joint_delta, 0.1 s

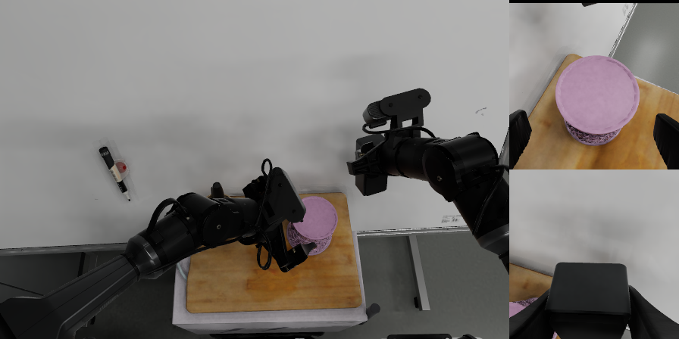R joints 18 77 -69 2 55 0, 325 -183 207, 51 15 -85, 28 -96 -1, 45. L joints -48 88 -62 -30 30 37, 233 -47 135, 29 -65 -70, -92 -40 -2, 99. Camera 14 15 813, 43 1 -90, -2 -100 -2

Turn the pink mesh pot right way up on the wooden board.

R496502498487523507493 L498497501497511493501
